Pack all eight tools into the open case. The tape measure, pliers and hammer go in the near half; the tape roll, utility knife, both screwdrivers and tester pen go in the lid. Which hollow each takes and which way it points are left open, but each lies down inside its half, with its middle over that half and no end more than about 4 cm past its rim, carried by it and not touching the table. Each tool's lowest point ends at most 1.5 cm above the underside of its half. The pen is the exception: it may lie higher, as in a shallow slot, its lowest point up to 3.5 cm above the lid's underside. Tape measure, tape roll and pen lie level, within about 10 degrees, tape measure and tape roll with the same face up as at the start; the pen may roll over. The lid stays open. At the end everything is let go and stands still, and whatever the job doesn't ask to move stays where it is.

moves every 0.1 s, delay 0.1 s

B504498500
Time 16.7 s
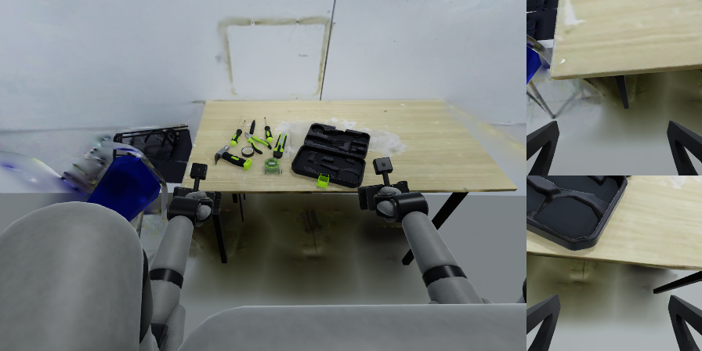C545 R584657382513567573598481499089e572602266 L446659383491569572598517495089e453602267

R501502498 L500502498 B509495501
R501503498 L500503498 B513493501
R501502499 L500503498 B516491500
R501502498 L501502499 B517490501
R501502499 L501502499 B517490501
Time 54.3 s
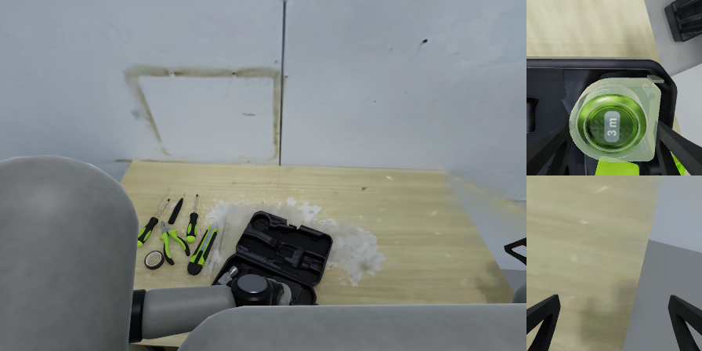C546 R646641322491582557599499516089e601590223 L507668292515599493457501410067e426579269

L499501499500500500507
hold
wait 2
L500488500
L500477500
L498468504500502501478
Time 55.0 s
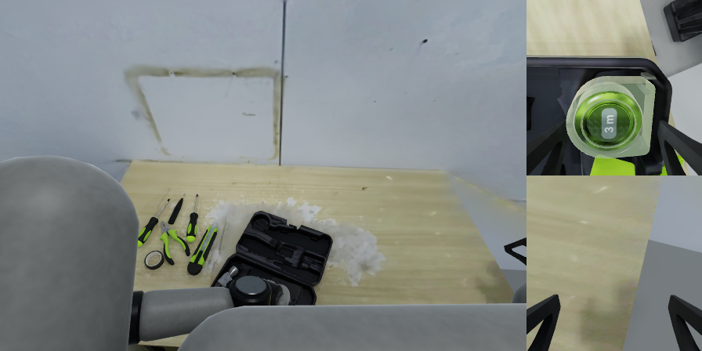C546 R646641322491582557599499516089e601590223 L507666291516599494457501409073e426578269

L493467507500504502478
L484473515501507503488
L479480520502510505500
L475490523502512505500
L474495527502511505500
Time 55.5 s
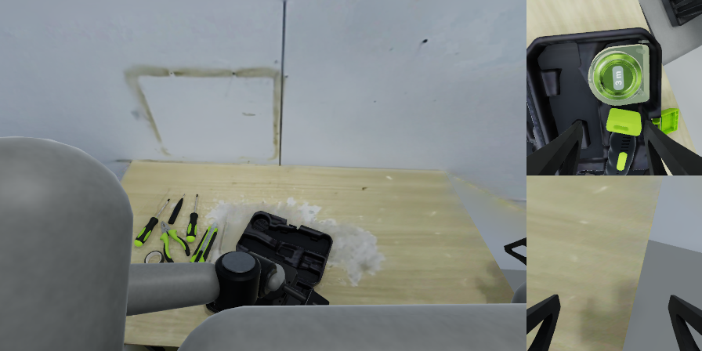C546 R646641322491582557599499516089e601590223 L502653297512599494447502415050e421567272

L470500527502510505500
L471501525501511505500
L472500524501511505500e497480506
L472499526502510505500
L473499527503511504500
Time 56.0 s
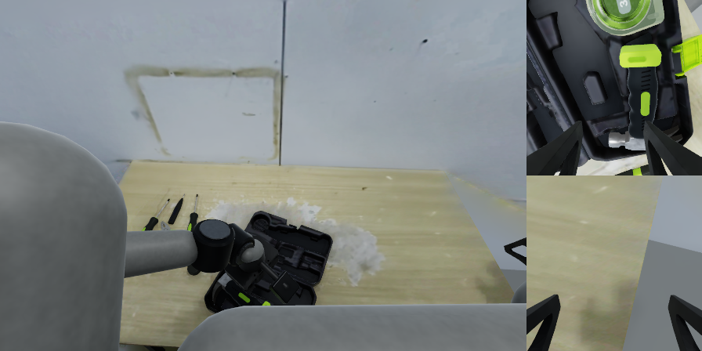C546 R646641322491582557599499516089e601590223 L489653311504600498430502428050e418558275

L473500527503511504500
L473499528503511504500
L474498530504510503500
L474498530505510503500
L474499528505511503500
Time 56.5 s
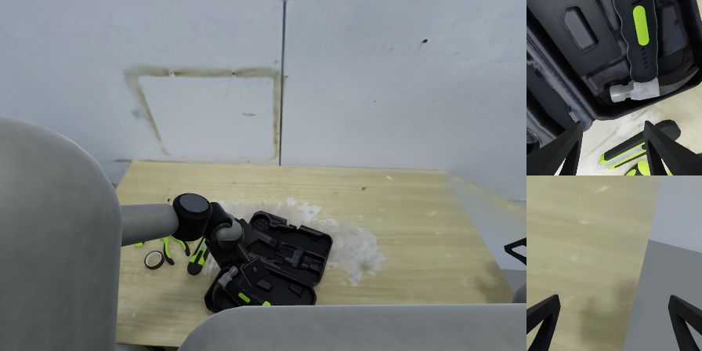C546 R646641322491582557599499516089e601590223 L477653324498600502418500443050e418552277

L475500528504511503500
L475499529504511502500
L475499529505511502500
L478498529505512502500
L478499529504512502500
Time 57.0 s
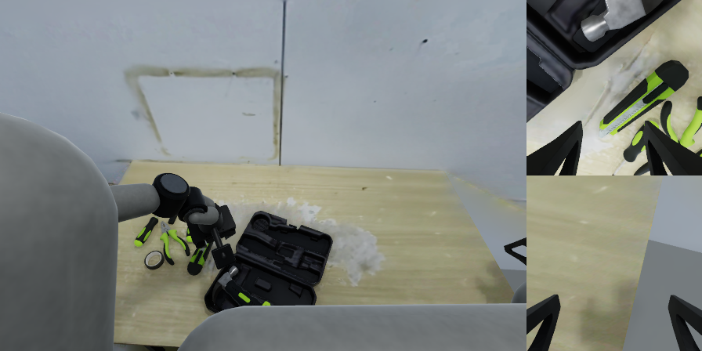C546 R646641322491582557599499516089e601590223 L463653337495599510408499461050e418550278

L479498529505511501500
L479498529505511501500
L479499527504511501500
L479499529505511501500
L480499528505511500500
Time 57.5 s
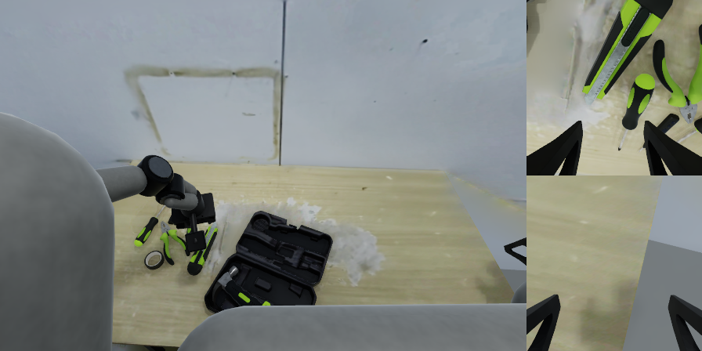C546 R646641322491582557599499516089e601590223 L451653351495598519402499480050e420550282

L489500516502507500500
L491501514502506500500
L491503517503508500500
L489503518503507500500
L494502509501504500500
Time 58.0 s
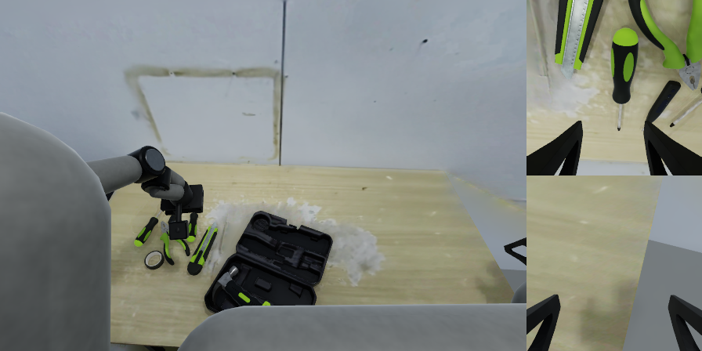C546 R646641322491582557599499516089e601590223 L442653361498597525400499494050e424552285

L500506505
L500509506
L498510505
L500509503500501500500
L501507503
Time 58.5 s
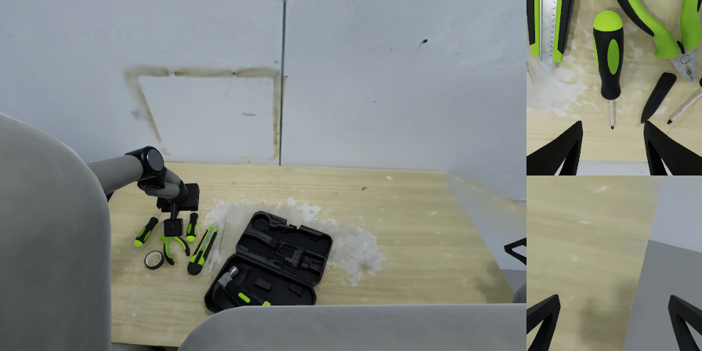C546 R646641322491582557599499516089e601590223 L440656364498597526400499497050e426555288

L501507502
L502508501
L503509500
L503505500
L503502501
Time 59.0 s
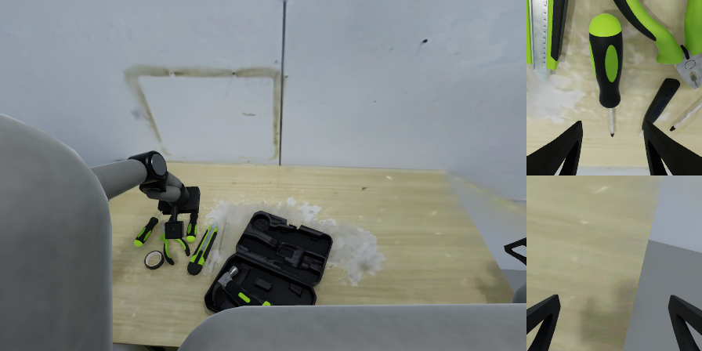C546 R646641322491582557599499516089e601590223 L439659364498597526400499497050e428557289

L502500501
L502500501
L502500501
L502500501
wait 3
L501508502
L502515503500498500500
L503521501
L503522499500498499500
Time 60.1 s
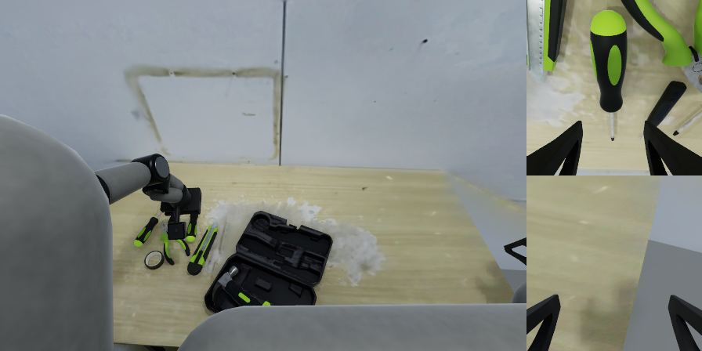C546 R646641322491582557599499516089e601590223 L440663366498597526400499496050e430560290

L502520499
L501517499
L501514499
L502511500
L501508500
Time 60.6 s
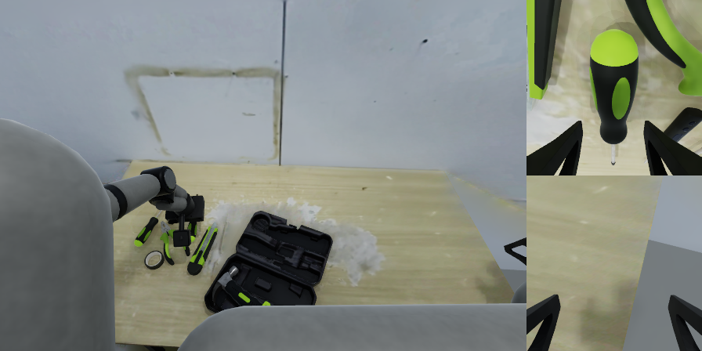C546 R646641322491582557599499516089e601590223 L440671366498596526400500494050e435565292

L500507499
L500504500500500500460
L499502499500500501460
L500500500500501500463
L499500499500500500477
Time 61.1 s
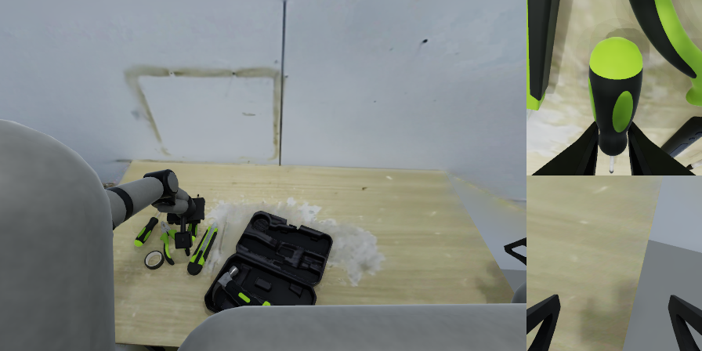C546 R646641322491582557599499516089e601590223 L441673366498596526400500494024e437567292

L499500499500500501477
L498501499500500501477
L500490500
L499479500
L497469500
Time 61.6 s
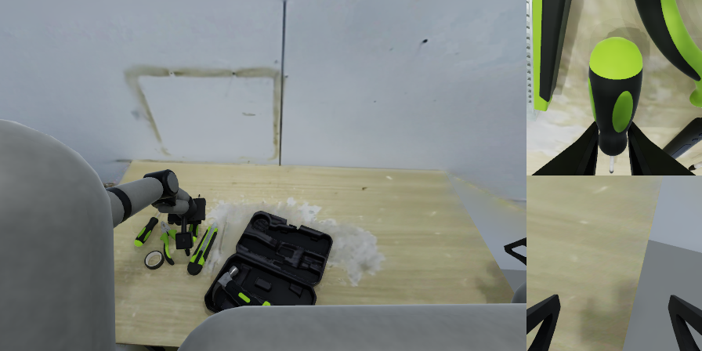C546 R646641322491582557599499516089e601590223 L442672365499597526400501495024e435566291

L495462502500498501490
L502464498500493501490
L509470492500489501490
L518480487500488501490
L522488484499488501490
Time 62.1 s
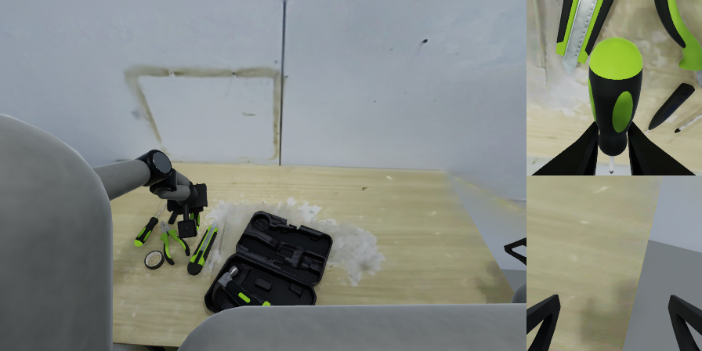C546 R646641322491582557599499516089e601590223 L446656363497596526401501484024e426556287

L525494483499488501490
L527497484500488501490
L527499483500488501490
L528501481499487500490
L528502479498487500490
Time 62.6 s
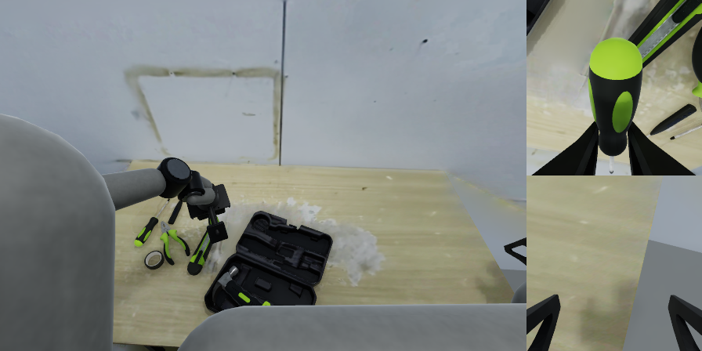C546 R646641322491582557599499516089e601590223 L460653357491596526407501463024e423555283

L529502480499488500490
L530501481499488500490
L532501480499488500490
L534501480499489500490
L534501480499489499490
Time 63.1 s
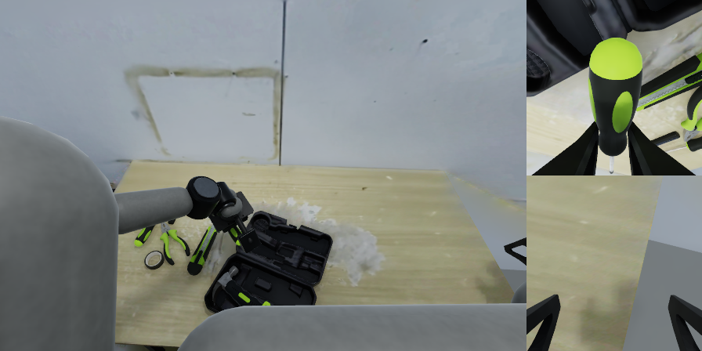C546 R646641322491582557599499516089e601590223 L473653348484596523418501442024e424559283

L534501481499488499490
L533500482499488500490
L534500481499489500490
L535500481499490500490
L534500482499489500490
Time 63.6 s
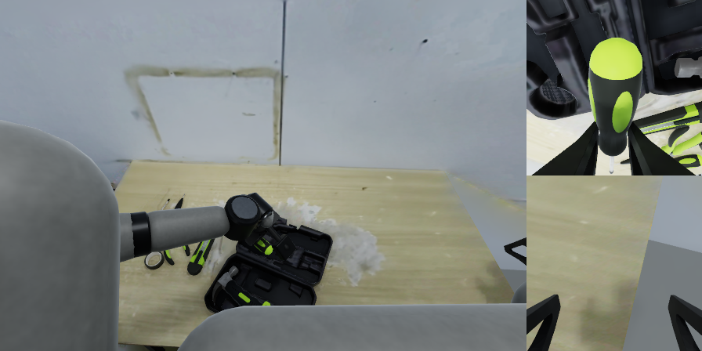C546 R646641322491582557599499516089e601590223 L488654339480596519433500426024e430568284

L535499482500489499490
L535499482500489499490
L533501481499489500490
L521501489499493500490
L518502491500494500490e519499511
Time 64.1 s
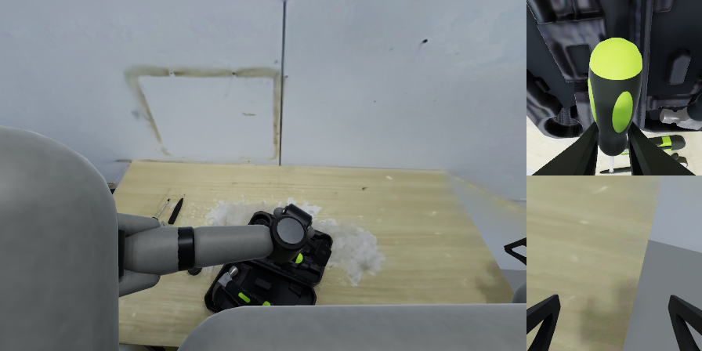C546 R646641322491582557599499516089e601590223 L505654331478597514449501414024e442576287

L516504490500493501490e521496513
L519503490500494500490
L515499497500496499490
L508503498
L505507496e510495507
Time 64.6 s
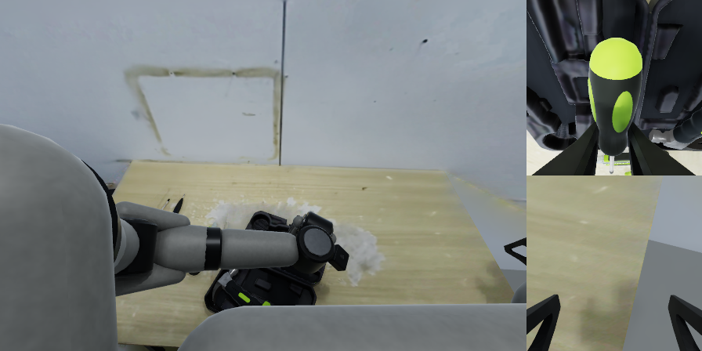C546 R646641322491582557599499516089e601590223 L512655327477597512457501410024e450577291

L504508496e510494507
L507506498
L505503503
L502505501
L501506501e505498503
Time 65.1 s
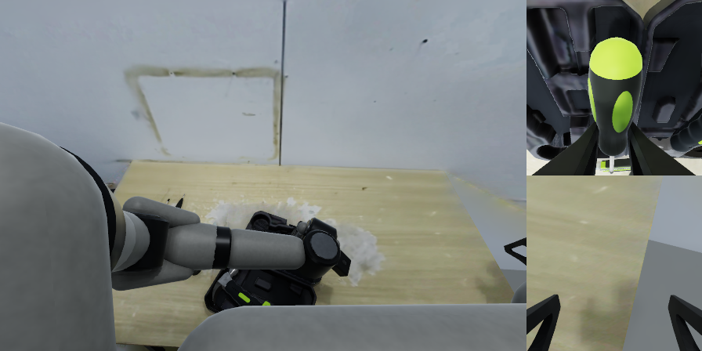C546 R646641322491582557599499516089e601590223 L513659325476596511457499410024e453576292

L501507501e505497504
L501503501
L501500502
hold
hold
